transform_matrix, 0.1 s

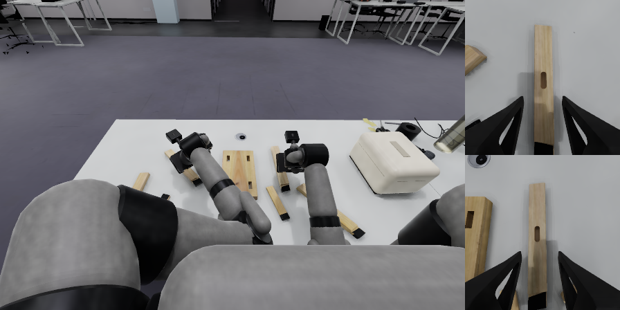R 537 -147 65, 58 1 -81, 3 -100 0, 52. L 549 249 59, 42 38 -82, 68 -74 0, 54. Base. Camera 63 61 613, 69 0 -72, 0 -100 0
right matrix: 0.813 0.025 0.581 0.537 0.021 -1.000 0.013 -0.147 0.581 0.001 -0.814 0.065; gripper: 0.052
left matrix: 0.604 0.677 0.420 0.549 0.558 -0.736 0.384 0.249 0.569 0.003 -0.822 0.059; gripper: 0.054
base: 0.000 0.000 0.000

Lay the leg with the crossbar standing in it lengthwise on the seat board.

right matrix: 0.813 0.024 0.581 0.538 0.021 -1.000 0.012 -0.147 0.581 0.003 -0.814 0.065; gripper: 0.053
left matrix: 0.607 0.683 0.407 0.553 0.560 -0.731 0.390 0.254 0.563 -0.009 -0.826 0.043; gripper: 0.055
